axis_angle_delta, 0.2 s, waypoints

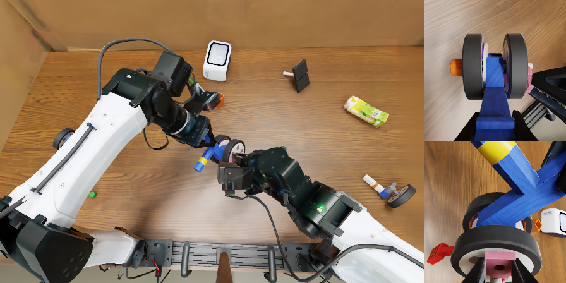R 227 -25 182, 58 55 -60, 74 -5 67, 21. L 261 48 223, -2 -50 -87, -47 -76 45, 21. Camera 42 6 748, 38 5 -92, 2 -100 -5

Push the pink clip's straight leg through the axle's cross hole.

right position: 1.4 -2.3 -1.4; rotation: -0.62 -0.03 -0.79 10.2; gripper: 0.2
left position: -0.4 -0.2 1.0; rotation: -0.60 -0.59 -0.54 2.3; gripper: 0.0
